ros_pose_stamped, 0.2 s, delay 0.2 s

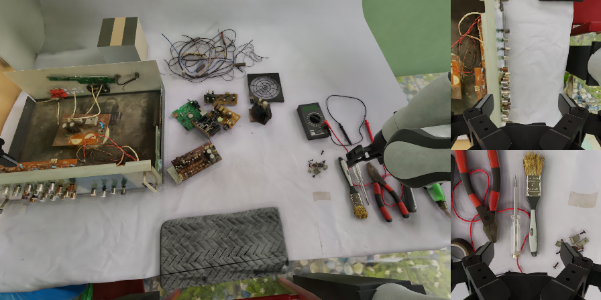R 377 -406 100, -1 0 -100, -2 100 0, 85. L 321 410 299, -4 2 -100, -100 -2 4, 85. Camera 155 14 723, 43 -4 -90, -9 -100 0
right_pose: {position: {x: 0.3775, y: -0.4057, z: 0.0998}, orientation: {x: 0.008, y: -1.000, z: 0.000, w: 0.005}}
right_gripper: {position: 0.0849}
left_pose: {position: {x: 0.3210, y: 0.4104, z: 0.2990}, orientation: {x: 0.715, y: -0.699, z: -0.022, w: 0.009}}
left_gripper: {position: 0.0850}

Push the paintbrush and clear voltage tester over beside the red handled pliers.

right_pose: {position: {x: 0.3815, y: -0.4063, z: 0.1003}, orientation: {x: 0.008, y: -1.000, z: 0.001, w: 0.003}}
right_gripper: {position: 0.0850}
